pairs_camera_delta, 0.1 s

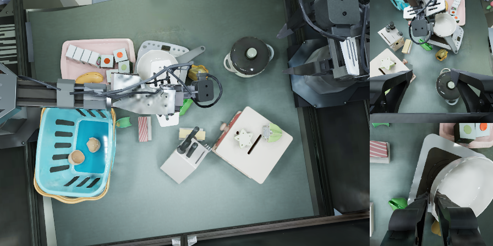R -65 -86 682, -11 -21 97, -10 -97 -22, 5. L 194 -135 487, -66 14 74, -14 -99 7, 62. Camera 774, 0 -7 -100

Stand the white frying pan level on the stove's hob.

R: position x=-1 y=-2 z=+7 rotation rx=+0.3 ry=-0.6 rz=-0.4 grip=-5 | L: position x=-1 y=+0 z=+7 rotation rx=+0.4 ry=+1.5 rz=-0.6 grip=+1
